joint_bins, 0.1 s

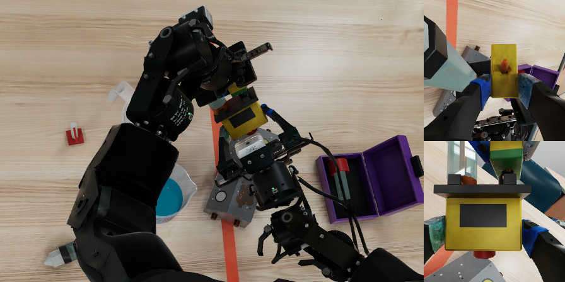R joints 7 7 -44 58 -6 -30 15, 352 -20 108, 96 25 -14, 29 -83 48, 67. L joints -43 -11 33 63 -68 31 66, 386 1 163, 22 -55 -81, 18 -79 59, 26. Camera 1 202 865, 37 -20 -91, -8 -98 18

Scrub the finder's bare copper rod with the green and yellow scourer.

128 128 128 128 128 128 128 72 128 128 128 128 128 128 128 0
